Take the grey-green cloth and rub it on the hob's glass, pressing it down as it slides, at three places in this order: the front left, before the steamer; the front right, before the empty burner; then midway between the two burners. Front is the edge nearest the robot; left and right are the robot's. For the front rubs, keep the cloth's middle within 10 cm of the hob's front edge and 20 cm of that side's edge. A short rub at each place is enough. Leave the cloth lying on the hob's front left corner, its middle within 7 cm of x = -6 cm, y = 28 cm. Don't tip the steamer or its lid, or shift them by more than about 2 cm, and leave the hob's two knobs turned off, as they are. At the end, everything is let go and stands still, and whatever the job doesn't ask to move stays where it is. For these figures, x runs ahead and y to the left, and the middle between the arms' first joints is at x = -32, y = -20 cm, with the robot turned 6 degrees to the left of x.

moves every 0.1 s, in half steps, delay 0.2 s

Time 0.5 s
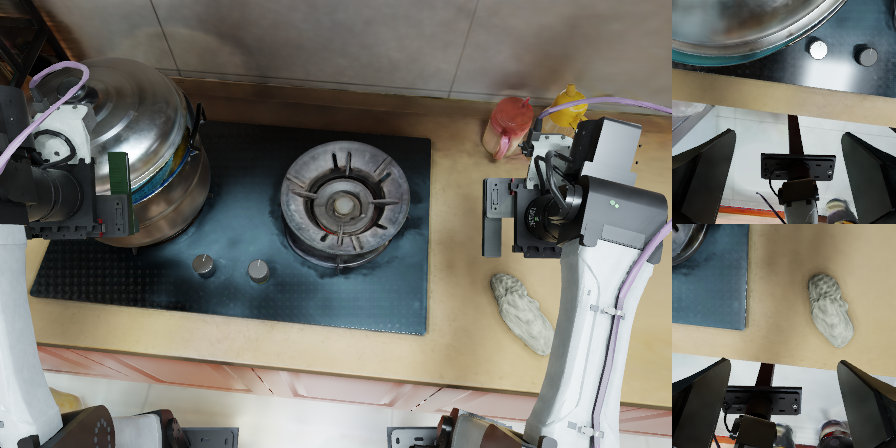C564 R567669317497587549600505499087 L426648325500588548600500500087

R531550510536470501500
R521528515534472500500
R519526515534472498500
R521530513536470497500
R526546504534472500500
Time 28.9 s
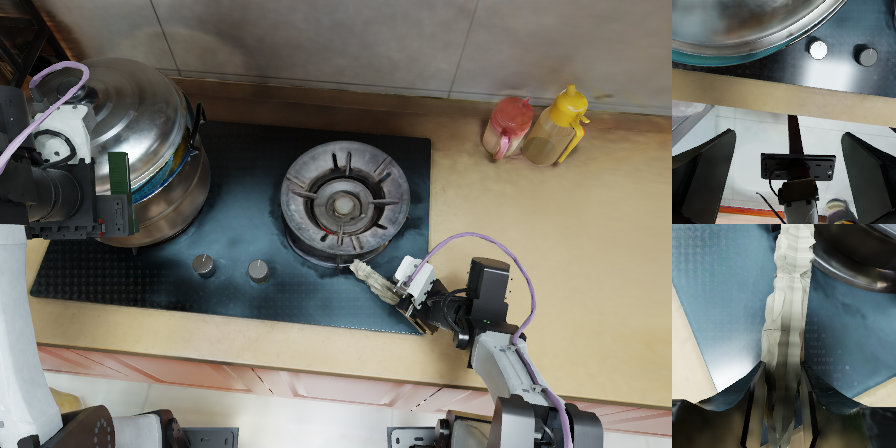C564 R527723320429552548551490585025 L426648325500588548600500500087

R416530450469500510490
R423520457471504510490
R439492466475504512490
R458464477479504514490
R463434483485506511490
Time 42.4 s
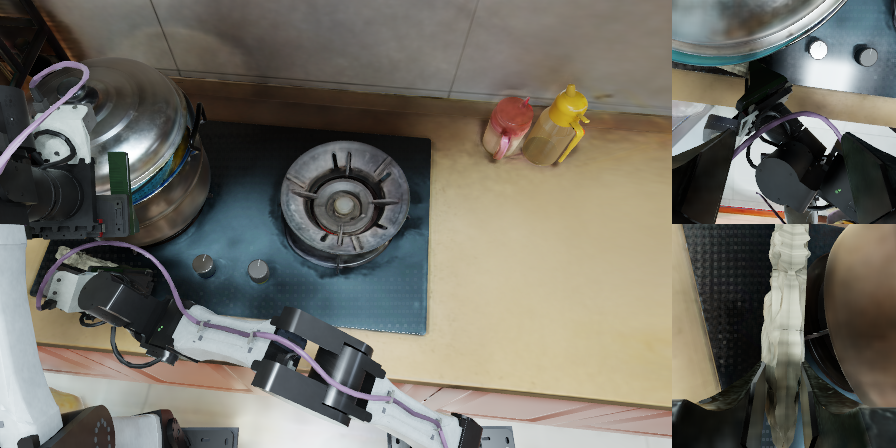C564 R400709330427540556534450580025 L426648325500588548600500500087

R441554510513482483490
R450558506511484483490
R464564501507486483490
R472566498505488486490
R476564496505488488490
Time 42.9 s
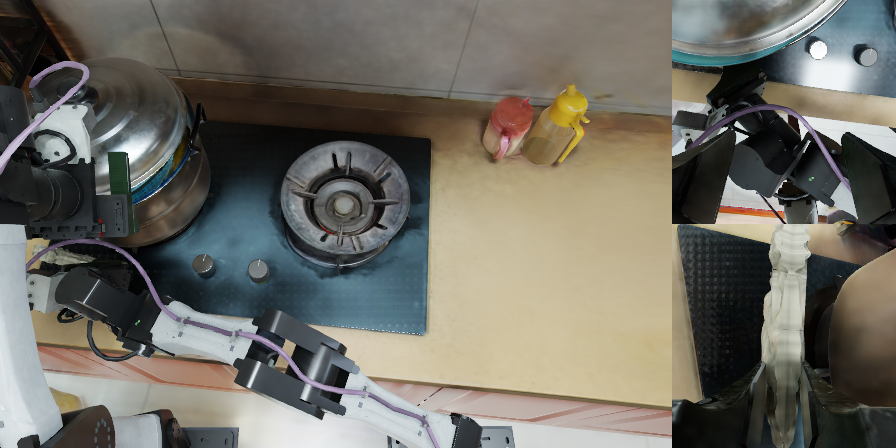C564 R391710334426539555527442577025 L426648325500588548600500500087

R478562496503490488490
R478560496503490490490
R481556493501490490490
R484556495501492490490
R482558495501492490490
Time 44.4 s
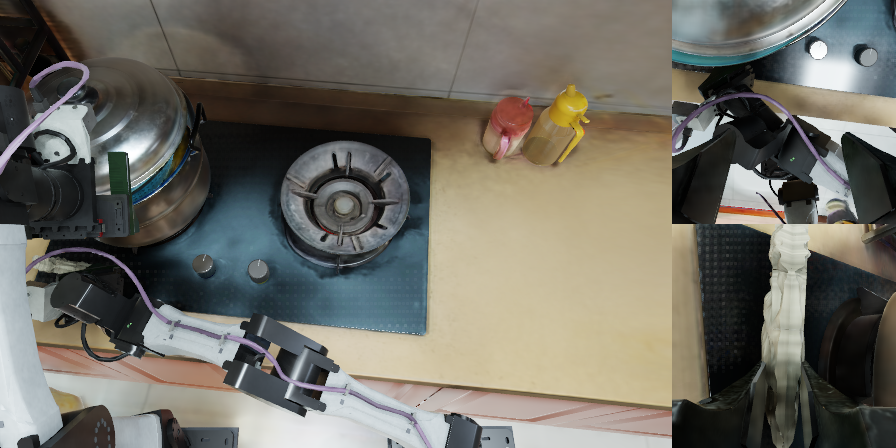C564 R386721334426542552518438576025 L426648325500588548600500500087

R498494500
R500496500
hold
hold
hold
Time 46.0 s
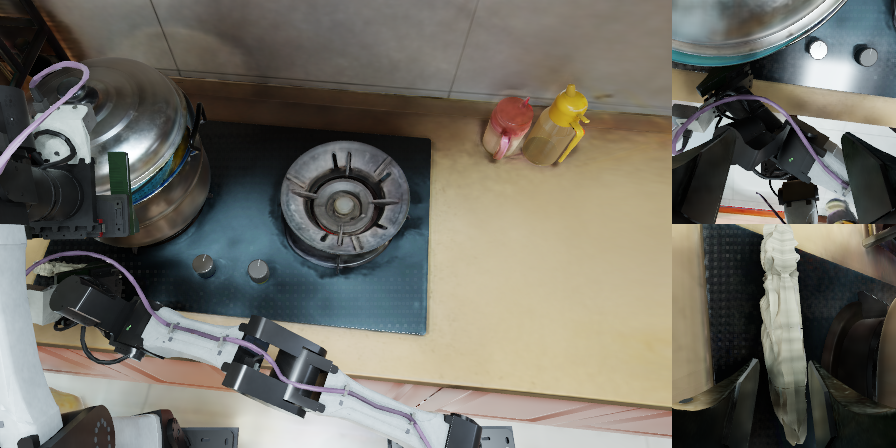C564 R385720333426539554520436574041 L426648325500588548600500500087

R519452426494496496500
R540424437492498497509
R557396456494500500508
R559382480496504504538
R554386492498504506534
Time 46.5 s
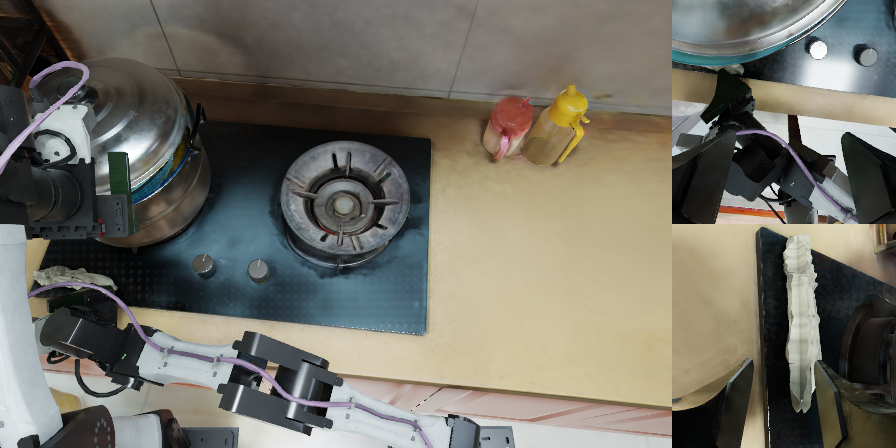C564 R388716319425543550514436576054 L426648325500588548600500500087

R538424499498504504520
R530468502
R522494502496504496500
R520498505496504496500
R516494505496504496500
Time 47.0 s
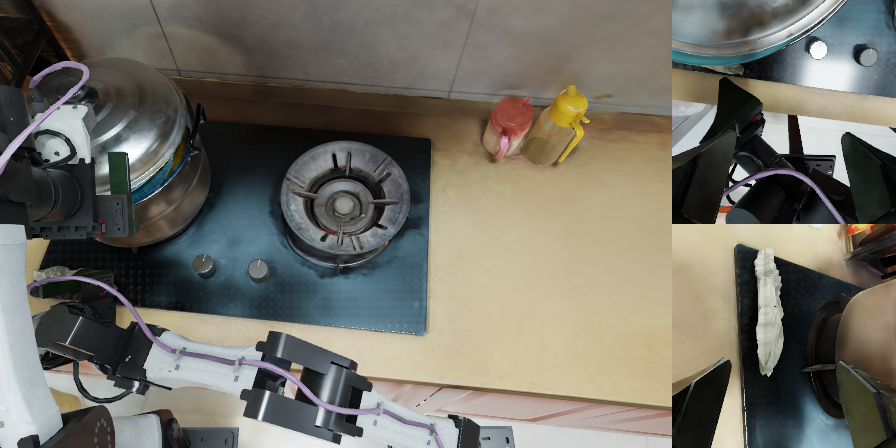C564 R392702317423540550517436575087 L426648325500588548600500500087

R516492505496504498500
R514490505
R512486505
R507482508
R504484506
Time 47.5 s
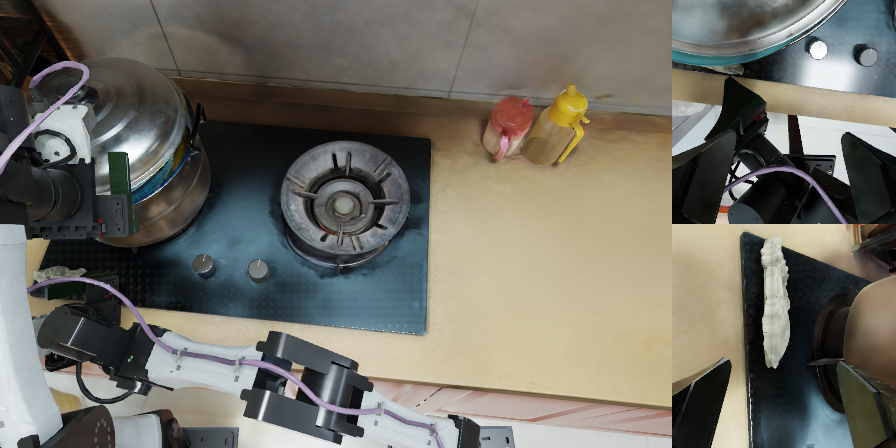C564 R394704317425542550516438577087 L426648325500588548600500500087

R502494504
hold
R500506500
R500506500
R500506500
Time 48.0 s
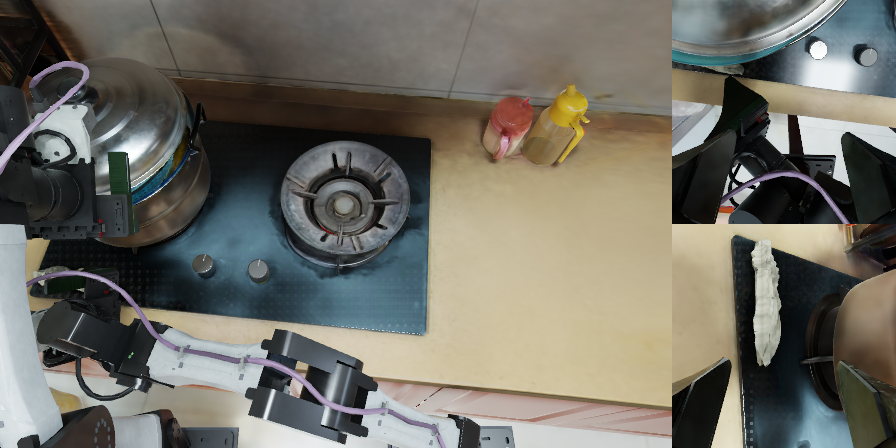C564 R394701318424541551518438576087 L426648325500588548600500500087

R500506500
R500506500
R500504500
R500504500
R500504500
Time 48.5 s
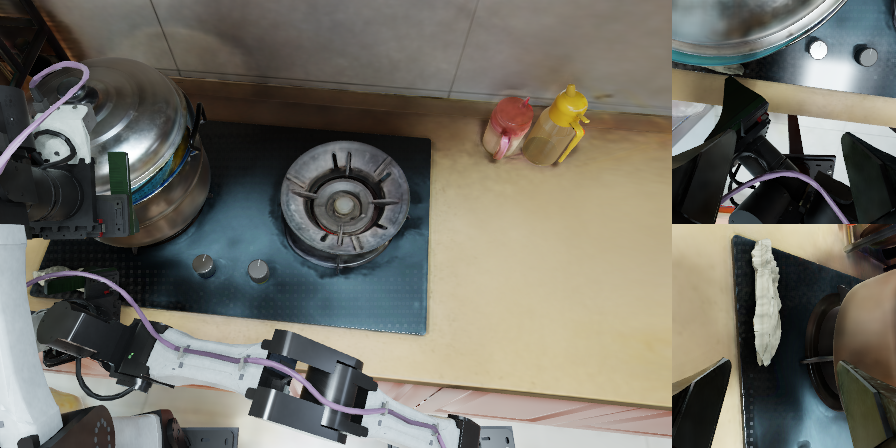C564 R394701318424541551517438576087 L426648325500588548600500500087

R500504500
R500504500
R500504500
R500504500
R500504500
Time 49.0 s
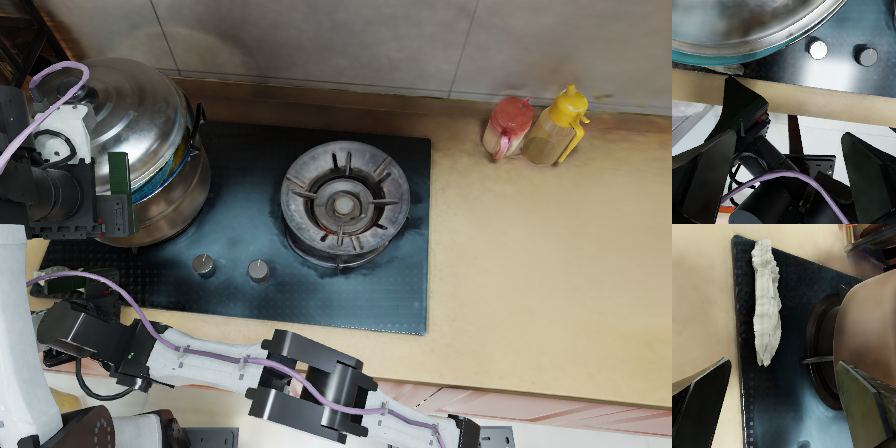C564 R394701318424541551518438576087 L426648325500588548600500500087

R500504500
R500504500
hold
R498504498
R500504500
done
